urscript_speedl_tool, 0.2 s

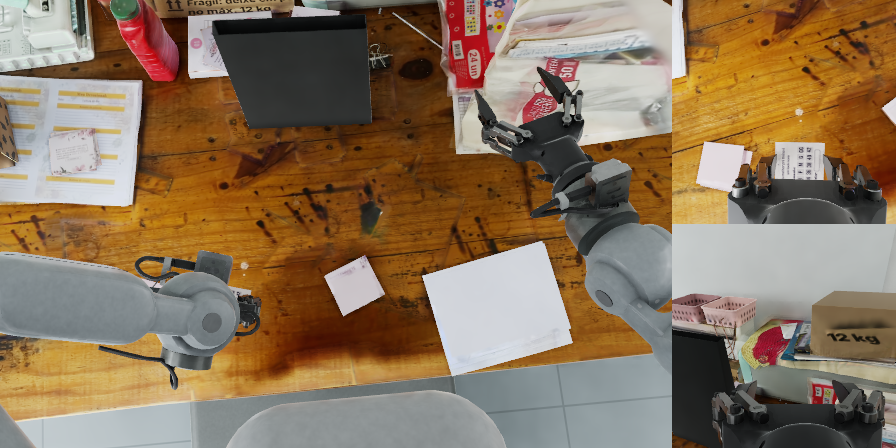R 219 993 436, -34 37 87, 93 0 36, 87. L -155 1215 194, 0 97 25, 98 5 -17, 54. Camera 1314, 0 97 25, 100 0 0

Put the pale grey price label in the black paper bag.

speedl(in_tool([0.000, 0.000, 0.000, 0.00, 0.00, 0.00]), a=5) # right
rq_move(6) # right
speedl(in_tool([0.201, 0.004, -0.111, 0.05, 0.63, -0.11]), a=5) # left
rq_move(119) # left
